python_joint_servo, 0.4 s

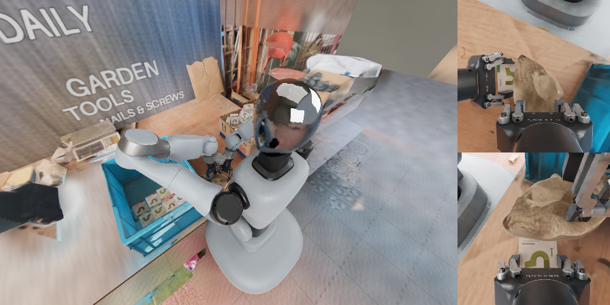R joints -153 -50 86 110 40 -22 -36, 312 -20 29, -17 40 -90, 92 39 0, 63. L joints 127 66 -82 -119 -21 12 56, 324 49 114, -1 0 -100, -39 92 0, 51. Camera -190 343 991, 52 -43 -74, -63 -77 0
right.servo_j([-2.673, -0.870, 1.507, 1.928, 0.702, -0.380, -0.633])
right.gripper.move(0.063)
left.servo_j([2.225, 1.145, -1.438, -2.070, -0.366, 0.217, 0.973])
left.gripper.move(0.051)

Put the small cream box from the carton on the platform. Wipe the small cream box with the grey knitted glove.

right.servo_j([-2.673, -0.892, 1.469, 1.913, 0.709, -0.347, -0.596])
right.gripper.move(0.082)
left.servo_j([2.225, 1.143, -1.438, -2.070, -0.365, 0.217, 0.974])
left.gripper.move(0.010)
